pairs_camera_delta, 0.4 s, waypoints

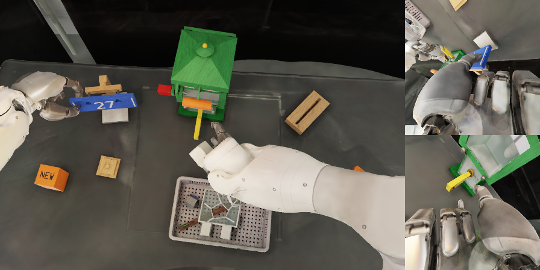R 26 -3 929, -42 -64 65, -1 -71 -71, 44, tips -52 -67 200, -49 -121 200, -25 -77 96, -5 -80 91, 13 -87 82. L -297 -77 887, 35 25 90, -11 -95 30, 8, tips -40 86 191, -40 102 191, -25 77 98, -4 79 93, 14 85 83. Camera 950, 0 -30 -95

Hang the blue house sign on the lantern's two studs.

R: position x=+0 y=+0 z=+0 rotation rx=+0.1 ry=+0.0 rz=+0.0 grip=+2 thumb thumb_x=+0 thumb_y=-1 thumb_z=+0 ring ring_x=+0 ring_y=+0 ring_z=+0 | L: position x=+1 y=+6 z=-2 grip=-8 thumb thumb_x=+0 thumb_y=-1 thumb_z=+0 index index_x=+0 index_y=+0 index_z=+0 middle middle_x=+0 middle_y=+0 middle_z=+0 ring ring_x=+0 ring_y=+0 ring_z=+0
